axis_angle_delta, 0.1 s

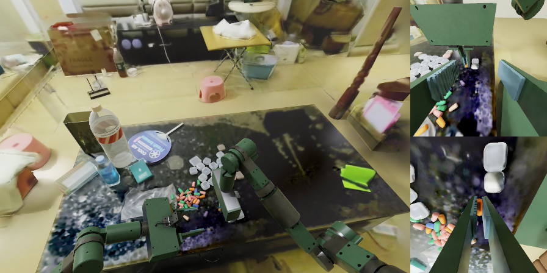R 448 -63 50, 0 0 -100, -96 -27 0, 7. L 368 30 142, 30 -86 -42, -95 -33 -1, 61. Base. Camera 139 -1 757, 69 0 -72, 0 -100 0

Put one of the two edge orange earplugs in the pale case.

right position: -1.6 -2.9 -0.5; rotation: -0.26 0.03 0.97 1.9; gripper: 0.6
left position: 0.0 0.0 0.0; rotation: -0.31 -0.73 -0.62 0.1; gripper: 6.0
base: 0.0 0.0 -0.1
